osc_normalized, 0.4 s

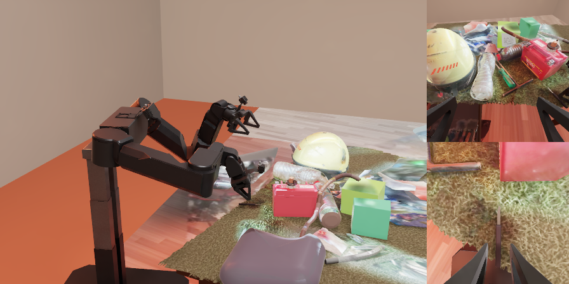R 598 -62 40, 40 2 -91, 5 -100 0, 26. L 594 192 228, 84 -34 -42, -38 -92 0, 99. Base. Camera 675 -1691 853, -12 93 -34, 99 13 0

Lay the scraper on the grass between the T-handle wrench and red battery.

[0.005, 0.001, -0.013, 0.002, -0.013, 0.003, 0.45, 0.000, 0.000, 0.000, 0.000, 0.000, 0.000, -0.98, 0.000, 0.000, 0.000]
